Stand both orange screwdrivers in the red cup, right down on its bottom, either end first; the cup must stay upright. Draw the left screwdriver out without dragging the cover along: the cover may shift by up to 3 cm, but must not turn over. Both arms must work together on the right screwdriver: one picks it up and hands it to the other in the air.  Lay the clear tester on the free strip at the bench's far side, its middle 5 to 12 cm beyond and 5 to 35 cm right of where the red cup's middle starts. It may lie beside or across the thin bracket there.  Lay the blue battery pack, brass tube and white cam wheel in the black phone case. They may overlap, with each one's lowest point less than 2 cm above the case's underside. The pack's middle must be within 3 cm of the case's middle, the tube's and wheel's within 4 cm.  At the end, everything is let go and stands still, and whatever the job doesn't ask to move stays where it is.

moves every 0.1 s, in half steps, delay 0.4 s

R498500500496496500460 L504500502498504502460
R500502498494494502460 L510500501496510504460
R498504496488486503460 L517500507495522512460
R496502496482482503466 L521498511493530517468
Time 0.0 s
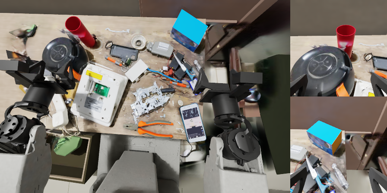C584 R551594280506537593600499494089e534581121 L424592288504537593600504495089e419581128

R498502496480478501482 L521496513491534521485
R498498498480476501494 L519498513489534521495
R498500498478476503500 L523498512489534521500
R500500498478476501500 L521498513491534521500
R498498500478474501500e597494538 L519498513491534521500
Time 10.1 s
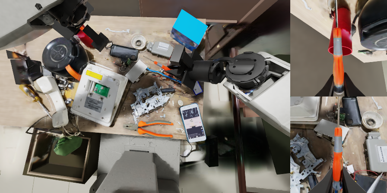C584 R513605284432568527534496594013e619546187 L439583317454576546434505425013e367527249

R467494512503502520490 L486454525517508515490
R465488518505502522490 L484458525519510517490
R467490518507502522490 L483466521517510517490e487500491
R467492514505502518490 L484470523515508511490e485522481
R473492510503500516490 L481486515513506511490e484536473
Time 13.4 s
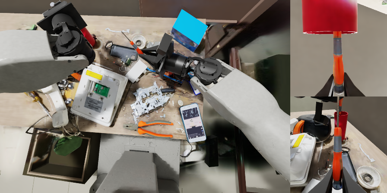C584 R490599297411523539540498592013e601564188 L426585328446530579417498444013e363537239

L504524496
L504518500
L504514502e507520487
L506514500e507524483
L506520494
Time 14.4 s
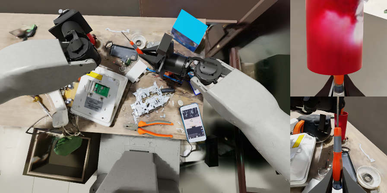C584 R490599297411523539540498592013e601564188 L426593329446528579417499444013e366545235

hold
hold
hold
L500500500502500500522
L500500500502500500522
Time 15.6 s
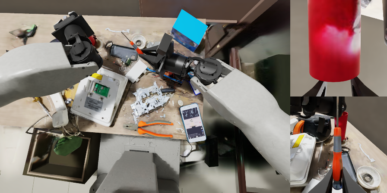C584 R490599297411523539540498592013e601564188 L426594328447529580417499444033e366545234

L504494494
L505486490
L516464475498502498500
L530444462498506496500
L539442461491512491500e481500481
L544452467487518487500e478502477
L544472467481524483500
L543492459477526482500
L540484465479526481500
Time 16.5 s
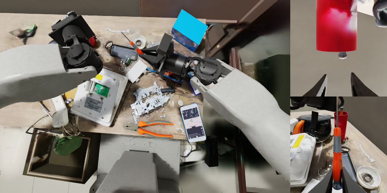C584 R490599297411523539540498592013e601564188 L431587323449532580415500447033e364544234

L540472473481524481500
L542472471479524481500
L544470473481526481500
L544470473481526481500e481486489
L542474473481526481500e483488489
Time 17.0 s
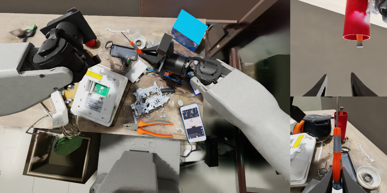C584 R490599297411523539540498592013e601564188 L443581316473552581407507465033e359542230

L546478471481526479500
L550490463477526482500
L556492464479524483500
L558490472483522483500
L547492479489516487500
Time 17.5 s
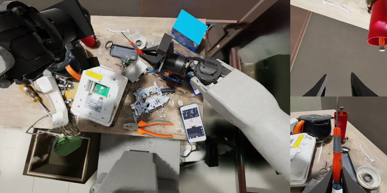C584 R490599297411523539540498592013e601564188 L456573310502568573403520485033e355538229

L541494481491514491500
L535498484491512493500
L533498484491510491500
L527496490493508492500
L521498491496508496500
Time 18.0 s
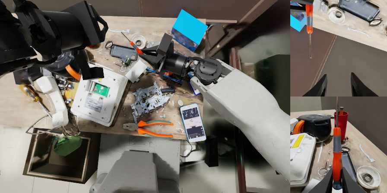C584 R490599297411523539540498592013e601564188 L469574302524577559405531498033e354537230

L518498493498506496500
L516498495498504496500
L514500493496504496500
L516498493496506496500
L516498495496506496500
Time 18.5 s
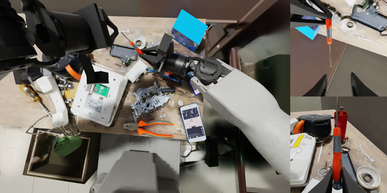C584 R490599297411523539540498592013e601564188 L476573298533579552407537504033e356538231

L510498497e506510498
L504498502e506510496
hold
L500508494
L500506496
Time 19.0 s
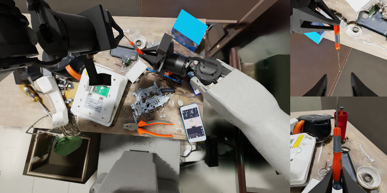C584 R490599297411523539540498592013e601564188 L479573296538579548409540506033e357538231

hold
hold
hold
L502512502500500498500
L504522504500500496500
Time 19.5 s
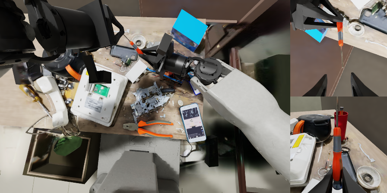C584 R490599297411523539540498592013e601564188 L480571297539579548409541506033e358539231

L509534507
L509534507500500496500
L511526509
L507522508500498496500
L507516508
L504510504
L506508506
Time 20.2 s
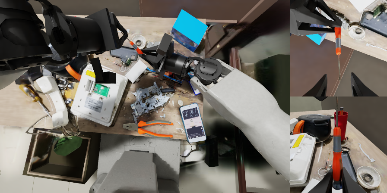C584 R490599297411523539540498592013e601564188 L481577298541578548410543507033e358541230

L507508508
L507512508
L509512507
L504506506
L504502504
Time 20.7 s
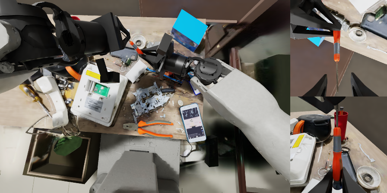C584 R490599297411523539540498592013e601564188 L482581300541578548410544506033e360543230

L502498502
hold
hold
L500498502500500498467
L500498502500500498467
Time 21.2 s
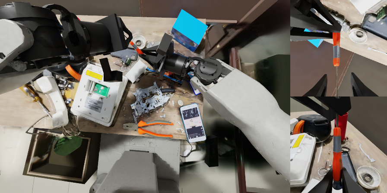C584 R490599297411523539540498592013e601564188 L483583301541578548410544506033e361544231

L498500500500500500480
hold
hold
hold
hold
hold
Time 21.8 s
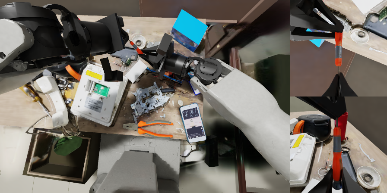C584 R490599297411523539540499592013e601564188 L484583301542577548411545507002e361544231

hold
hold
R500500500500500500538
R500500500500500500537
R500500500500500500531
R500500500500500500511
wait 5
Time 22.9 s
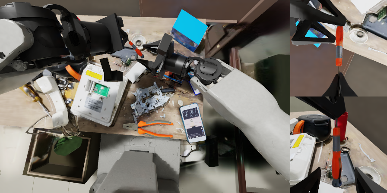C584 R490599297411523539540499592049e602564188 L483583301541577548410544506002e361544230

hold
R506498498
R512498493
R535494484498502498500
R554492474496504494500 L500498500
R572502467487510487500 L492492505500498502499
R574510467481514479500 L486488507500494504499
R566512463478516477500 L475478512501490508499
R560512464478518475500 L469466516503488510499
R558512464476518476500 L461454523503486512499
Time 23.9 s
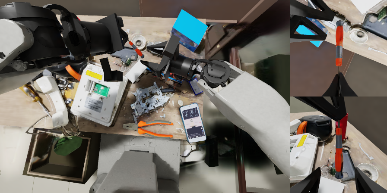C584 R496596294412524540542500591049e606561185 L483583301541577548410544506002e361544231

R558512462476518476500 L456450527503484512499
R560512464476518476500e528470468 L450456529503484514499
R560512464476518476500e524474470 L446462530505484514499
R556516462474518476500 L442474530503482516499
R553516458474518476500 L440482530503482516499
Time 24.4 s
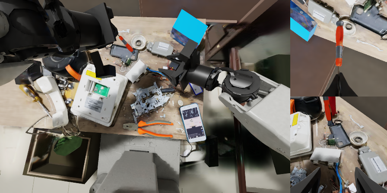C584 R511599286426549546556507582049e617550177 L475578304530581551407536497002e360541232

R556512462476518476500 L440488532503482514499
R558508466478518475500 L436490532503482514499
R556510464476518476500 L430494535503480516499
R556512462474518476500 L432492537503482516499e496494500
R552512462476518478500e516474503 L434492535503482516499e496494500
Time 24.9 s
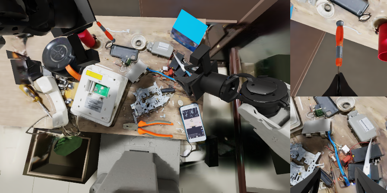C584 R526602279447572544571509570049e623544171 L462572309511583555404524484002e358537234

R552512464476518478500e517472509 L436496532501482516499
R556512470478516475500 L436498530501482516499
R553508484482516477500 L440496530501482516499
R529504490489508489500e520458533 L459492523503488510499
R518514503493504492500e512474529 L475494516502492506499
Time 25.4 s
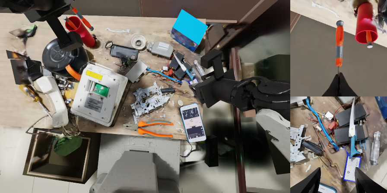C584 R540606270471590534584506554049e626540170 L446570318492581557405512470002e356534234

R519518519499504492500 L479496511502494504499
R515524519500504494500 L481496511500494504499e494482506
R501524508 L481496511500496504499e493478509
R498520502498502498500e503488522 L485490511502496504499
R498518500e506480526 L489488509
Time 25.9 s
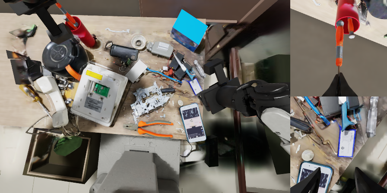C584 R549610265486596523588502547049e629533175 L435570322478580556408503460002e355533234

R501508510e506480526 L492494507
R508500524 L492498505500498502499
R511504521 L490498505
R503514508 L490496505500496502499e497482508
R500512502e505486516 L494496504e495478508
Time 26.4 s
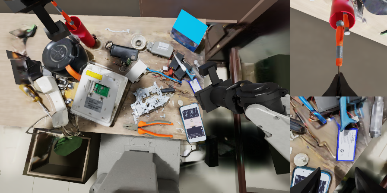C584 R547617264487597521589502546049e628534179 L432570323475579556409501458002e354530235

R498506498e505482516 L494490506
R500496506 L496488506
R505488518 L496494504
R505494510
hold
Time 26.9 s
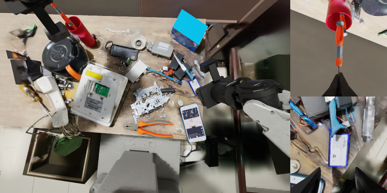C584 R549619266489597522589500545049e628532181 L431571323473579555410499456002e354528236

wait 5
R502510504 L502516504
R503520508500504500500 L504532506
R501534514 L504556506
R493542513500504502500e490512523 L510576501
R487544511e490510527 L510582495
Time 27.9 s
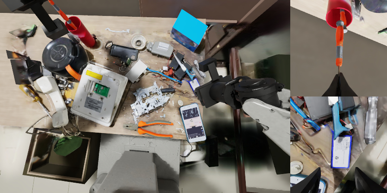C584 R549618268488597523589500545049e628532183 L430570324472579555410500456002e354528236

R491526511 L508574493
R498504524 L506560496
R497504514 L504548498
R494510504 L504540496
R492508503e499492518 L506534498
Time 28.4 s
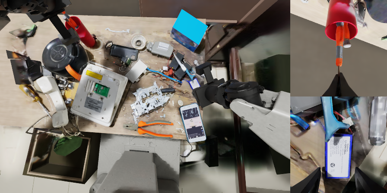C584 R550628268490597522591500542049e627533185 L430582327472578556411500455002e356532236

R494506502e501486520 L506528496
R499498508 L506526496
R500500500500500500500 L500500500
R500500500 L500500500
hold
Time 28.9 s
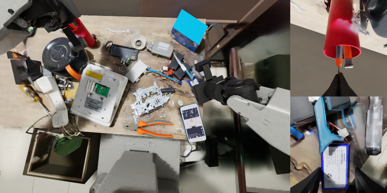C584 R550629271490596524591499542049e626534187 L430591327472578556411500455002e357535235

L502506496
R496502498 L502506496
R494502496498498502500 L504508496
R492502497 L504512496
R490504497498498502500 L504514496
R492504497e503486516 L504514496
R494506496e503484518 L506516496
R499500508 L508518495
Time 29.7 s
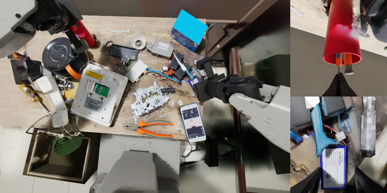C584 R550628272490596525591499541049e626534188 L430593327472578555411500455002e358536235

R501498510 L506514496
R498504502 L504512496
R496504500 L504510498
R498504500e503490510 L504506500
R496504498e503490510 L504506498
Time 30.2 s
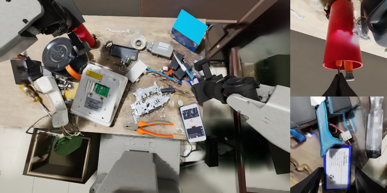C584 R549629272490597524590499543049e627532190 L431596327472578555411500455002e358537234

L504504498
L502504498
hold
hold
hold
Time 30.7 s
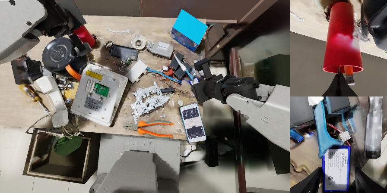C584 R549629272490596524590499543049e627531191 L431597326472578555411500455002e359537234

hold
R498500500500498502460 L500500500500500500516
R498500500500498502460 L500500500500500500516
R504500502500500498464 L500500500500500500513
R504502500500500498466
R504502500500500498466
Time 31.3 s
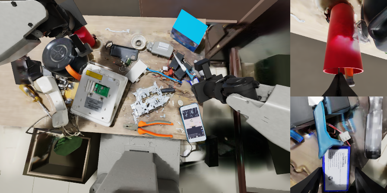C584 R549629272489596524590500543043e627531191 L431598326472579555411500455003e359537234

R504502500500500500466
R504500502
R504500500
hold
hold
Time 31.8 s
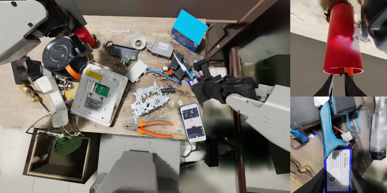C584 R548629271488596523590501543035e627531191 L431598326472578555411500455016e359537234

hold
R500500494 L504490494500500500506
R499500488 L507482487500500500506
R497494478 L514470471498504500500
R494488468 L523460456496506500500
R488472475 L526472442490512499500
R483454489 L530486436486518499500
R484462499e507478512 L517494457490514499500
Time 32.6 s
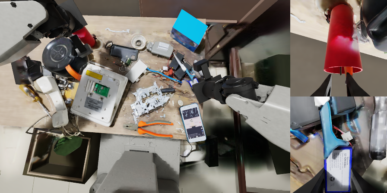C584 R548629271488596524590501543035e627531191 L432596324472579555410500455021e358537234

R467458518502494502490e498486530 L517500459488514501500
R454450537502490500490 L521508450484516501500
R449448542502490500490 L521510450486516499500
R429460541502482502490 L523506452488516499500
R424480537500476500490 L521506450486516499500
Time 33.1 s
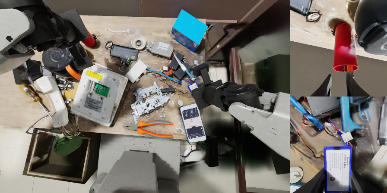C584 R546625266488597522590501544035e628528191 L439592312479583551406498465021e356536233

R422486539498474500490e463506581 L522510446484516499500
R444490528498484502490e477490568 L514506465490510501500
R444484536500482500490e473486572 L514506467492512501500
R437478552502478498490 L519506459488514499500
R430480557502474498490 L524508446486516499500
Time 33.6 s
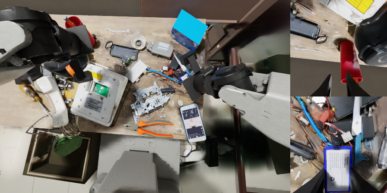C584 R535618274488597521584499555035e624530201 L445594300486589543402495479021e355535232

R434484535500480502490 L516506463490512499500
R438488526498480500490e462484567 L516506465490512499500e498492504
R440494530496478498490e455468581 L517508457488514499500e498492506
R433492545498472496490e442458598 L523506450486518499500
R435474552504480500490e451468577 L516498471492512501500
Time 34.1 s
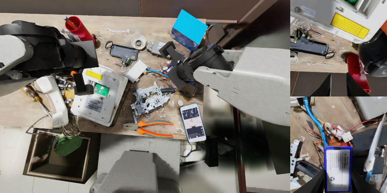C584 R522617283487598517573498568035e616529217 L450596291491593535401494490021e355536231

R427468553504478500490 L516500473492512501500
R429482541500476500490 L524502462490514499500
R431492543498474496490 L529506448486516497500
R444488534500482498490 L520504465490512499500
R436480534502480500490 L518506465492512501500
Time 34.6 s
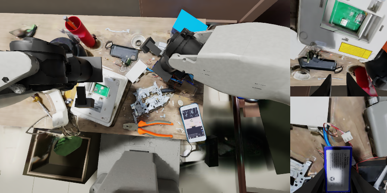C584 R509618289486598512560499580035e605524233 L454599281495596526400494501021e355535231

R430482537500476500490 L521510456490512499500
R433492541498474496490 L528514444488514499500e511502509
R442486532500482500490 L519510461492510499500e509498511
R436488526500484500490 L522508462494510498500
R432498527496482500490 L524506464496508498500
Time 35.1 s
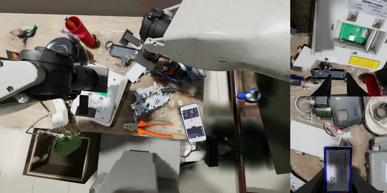C584 R496617296487599507545500590035e592518248 L459601272498598519401495512021e356537232

R433502545500478498490 L529516448494510498500
R445496524500486500490 L521512460494508500500
R445510514500492502490e452532507 L519524457494508500500
R449528513496494502490e450546501 L519530459494508500500
R459540519498496500490 L521530460494506498500
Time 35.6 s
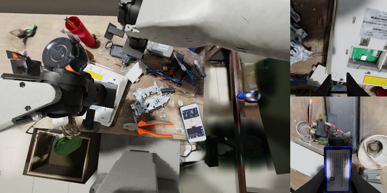C584 R485617305489599503529500596035e578517256 L464604261500599512402498520021e359538233

R472538500 L518534467494504498500
R471522490 L507534485
R482514493e491540485 L502530496
R490510499e497542482 L502524494498502500500
R491516491 L504520494
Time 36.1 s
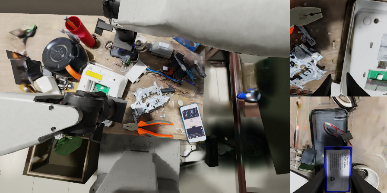C584 R476622313490599504523498597035e566523259 L469611251501600506404499526021e362543233

R503520484 L502514496
R499506492 L502512498
R496498496e501520490 L500514498
R494498496e501520490 L500516500e503516488
R496502494 L500516500e503516486
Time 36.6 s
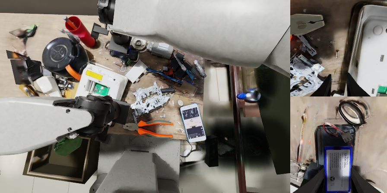C584 R471625312488599503521499598035e563529257 L470617249501600506404500527021e363546232

R501504492 L500512494
L500504496
R498496504
R498498502
hold
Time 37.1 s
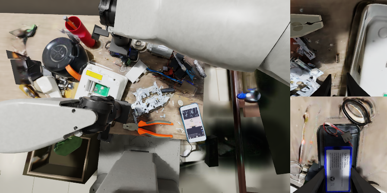C584 R471627311488599502521501598035e563531256 L470620249501600505404500527021e364548230

hold
hold
hold
hold
hold
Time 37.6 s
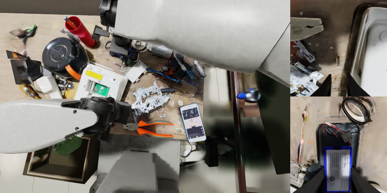C584 R471627311488599502522500598035e563532256 L470621249501600505404500527021e364548229

hold
R500500500500500500514
R500500500500500500507
R500500500500500500506
hold
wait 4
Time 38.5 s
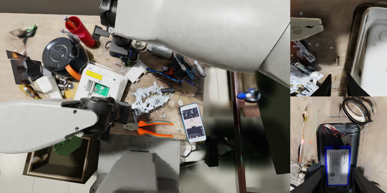C584 R471626311488599502522500598042e564532256 L470621249501600505404500527021e364548229

R500490500
R500482500500500502500
R502452500503500508500
R510428499505502512500
R531432484503512510500
R550448475504520506500
R546466473502516502500
R548482465500516502500
R555494456500520500500
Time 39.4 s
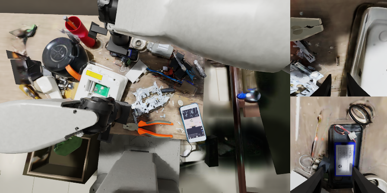C584 R471618308482598503523501597042e569528255 L470621249501600505404500527021e364548229

R556496442500522502500
R543498461500514500500
R546502463498516500500
R549498459500520500500
R550494438498522502500
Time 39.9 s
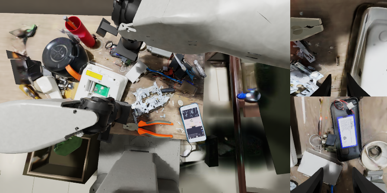C584 R481611300481598508539500592042e584519252 L470621249501600505404500527021e364548229

R543504453496516500500
R547508459498516500500
R551500458500520500500
R548494439498522502500
R541502455498516502500e541520447
